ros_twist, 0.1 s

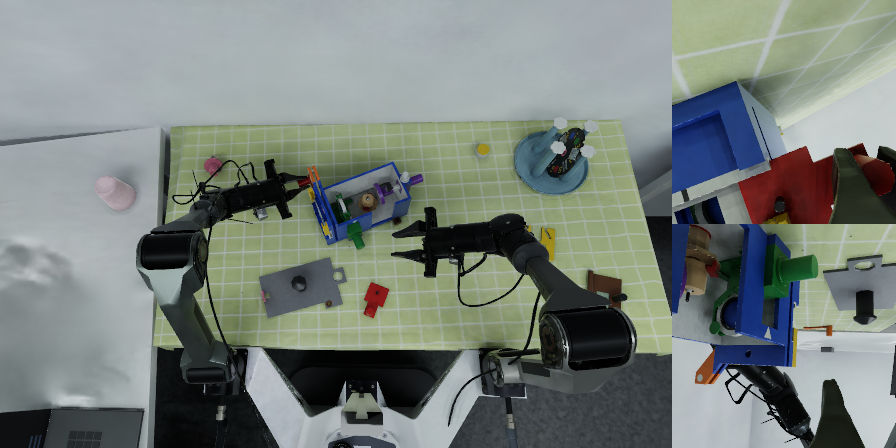R 243 -85 151, 8 87 -49, -100 6 -5, 33. L 430 136 73, 44 -76 -47, 89 30 36, 16. Camera -4 -1 999, 33 5 -94, 0 -100 -6

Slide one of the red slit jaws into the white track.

right_twist: {linear: {x: 0.000, y: 0.000, z: 0.000}, angular: {x: 0.00, y: 0.00, z: 0.00}}
right_gripper: {position: 0.033}
left_twist: {linear: {x: 0.003, y: -0.003, z: 0.001}, angular: {x: 0.00, y: 0.00, z: 0.03}}
left_gripper: {position: 0.002}
